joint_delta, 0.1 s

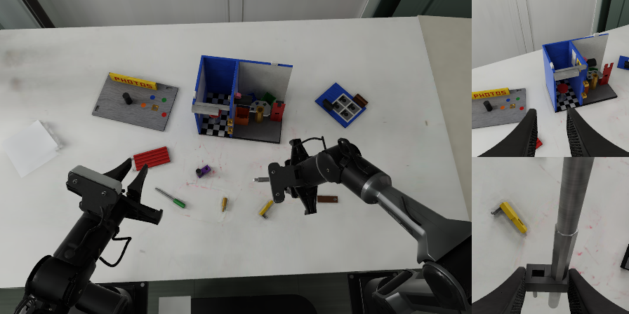R joints 32 90 -54 14 45 -77, 253 -100 106, 12 26 -96, 98 15 16, 34. L joints -25 33 -36 1 29 -2, 222 205 315, 86 -33 -39, -38 -92 -6, 24. Camera 4 38 957, 35 -2 -94, -3 -100 1

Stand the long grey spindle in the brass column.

R469464489618513480466 L483576461392536592501
